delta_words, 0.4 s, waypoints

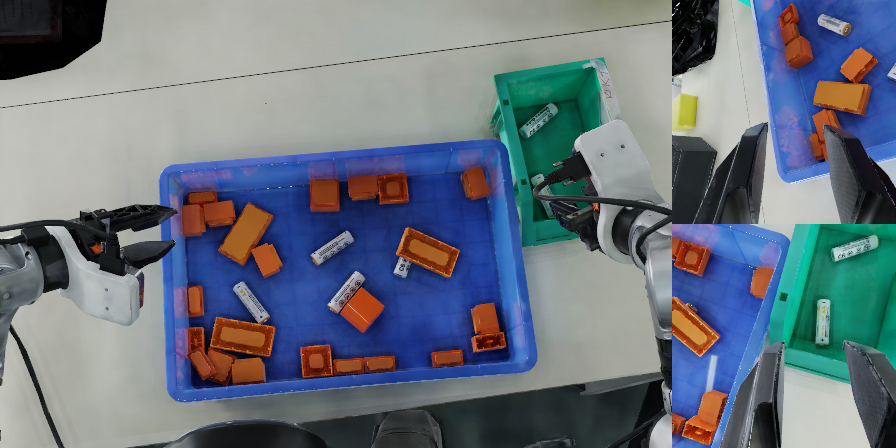R 231 812 241, -26 83 49, 91 4 42, 31. L -162 802 205, 76 52 39, -14 72 -68, 30. Camera 932, 0 97 26, 100 0 0

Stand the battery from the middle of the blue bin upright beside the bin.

R right 6 down 9 away 10 tipnear 6 cw 1 tipright 4 close 1 L right 38 down 14 near 3 tipaway 13 cw 18 tipleft 18 close 1
